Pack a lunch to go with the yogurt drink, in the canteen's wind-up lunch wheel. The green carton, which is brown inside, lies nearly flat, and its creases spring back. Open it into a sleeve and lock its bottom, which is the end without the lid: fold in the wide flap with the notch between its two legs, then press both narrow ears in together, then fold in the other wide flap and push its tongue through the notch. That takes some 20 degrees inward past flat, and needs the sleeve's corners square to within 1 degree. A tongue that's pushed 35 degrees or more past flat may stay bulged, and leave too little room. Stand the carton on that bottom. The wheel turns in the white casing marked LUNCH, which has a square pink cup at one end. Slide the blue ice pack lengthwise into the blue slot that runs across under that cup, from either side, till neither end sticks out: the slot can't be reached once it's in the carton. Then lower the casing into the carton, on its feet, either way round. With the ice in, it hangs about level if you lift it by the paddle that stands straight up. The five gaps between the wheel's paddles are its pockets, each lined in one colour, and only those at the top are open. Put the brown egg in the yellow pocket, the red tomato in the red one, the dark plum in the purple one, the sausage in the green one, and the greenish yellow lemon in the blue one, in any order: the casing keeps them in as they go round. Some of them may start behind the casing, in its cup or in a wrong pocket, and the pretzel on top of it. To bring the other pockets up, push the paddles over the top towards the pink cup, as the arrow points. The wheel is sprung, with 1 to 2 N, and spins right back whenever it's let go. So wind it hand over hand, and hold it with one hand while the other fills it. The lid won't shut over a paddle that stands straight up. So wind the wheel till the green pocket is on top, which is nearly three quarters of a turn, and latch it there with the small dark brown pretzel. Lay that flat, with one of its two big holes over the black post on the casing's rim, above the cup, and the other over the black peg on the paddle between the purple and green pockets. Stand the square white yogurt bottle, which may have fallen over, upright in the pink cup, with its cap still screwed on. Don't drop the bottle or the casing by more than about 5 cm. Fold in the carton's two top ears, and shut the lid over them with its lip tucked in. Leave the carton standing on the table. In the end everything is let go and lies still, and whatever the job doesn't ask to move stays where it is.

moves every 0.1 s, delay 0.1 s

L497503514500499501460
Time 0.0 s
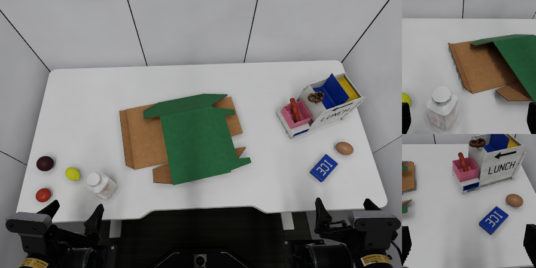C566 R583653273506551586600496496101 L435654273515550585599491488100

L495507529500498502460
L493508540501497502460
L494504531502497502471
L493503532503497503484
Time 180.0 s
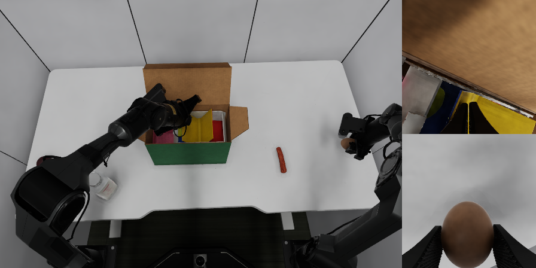C566 R628705329499600510545492589043 L495680343536583542574447541000

R501492502501500499504 L499501499
R501493501
R501493501501500499490 L499501499
R501493501
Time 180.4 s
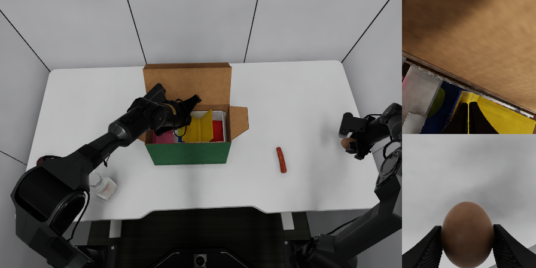C566 R628704329499600510545492589043 L495680343536583542574447541000

R501493501501500500504
R500493501
R500493501
R501493501501500499490
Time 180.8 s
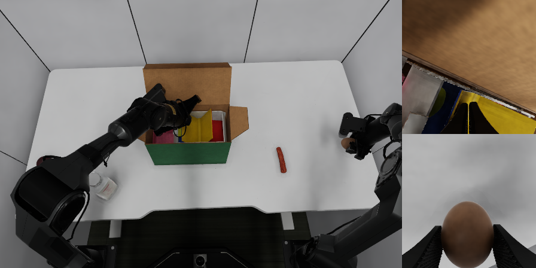C566 R628704329499600509545492589043 L495680343536584542575448541000

R501493501
R501493501501500499504
R501493501
R501493501501500499490
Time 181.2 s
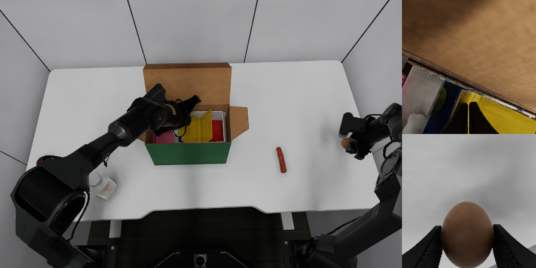C566 R628704329499600510545492589043 L495680343536584542575448541000

R500495501
R500497501500500500504
R500498501
R501498501500500500490
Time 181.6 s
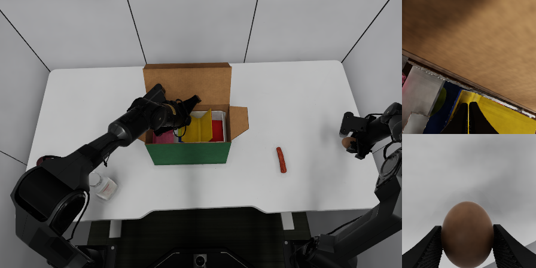C566 R628703329500599510545491589043 L495680343536584542575448541000

R500498500
R500499500500500500504
R487491499501500502500
R473484497502500504490
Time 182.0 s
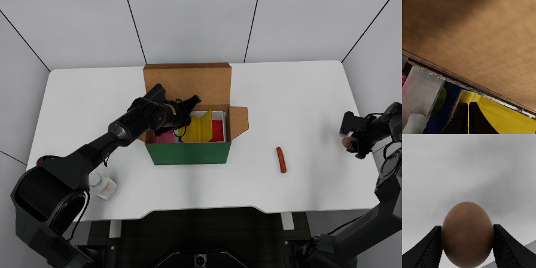C566 R628702329500599511545491589043 L495680343536584542575448541000

R463480494502500506490
R467486495501500506504
R466487495501500507500
R463485495501501507490
